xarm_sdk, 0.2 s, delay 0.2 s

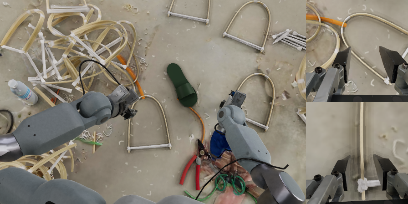R 603 -97 15, 47 -5 -88, -11 -99 0, 34. L 388 277 205, 36 -21 -91, -50 -87 1, 41. Camera 92 79 1454, 26 10 -96, 36 -93 0
right.set_servo_cartesian([602.9, -97.4, 15.3, -179.8, -28.2, -6.6])
right.set_gripper_position(282)
left.set_servo_cartesian([387.9, 277.0, 204.8, 179.7, -24.9, -29.6])
left.set_gripper_position(342)

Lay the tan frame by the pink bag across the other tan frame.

right.set_servo_cartesian([605.4, -97.5, 12.0, -180.0, -28.2, -6.6])
right.set_gripper_position(0)
left.set_servo_cartesian([387.7, 277.0, 204.6, 179.6, -24.9, -29.6])
left.set_gripper_position(336)
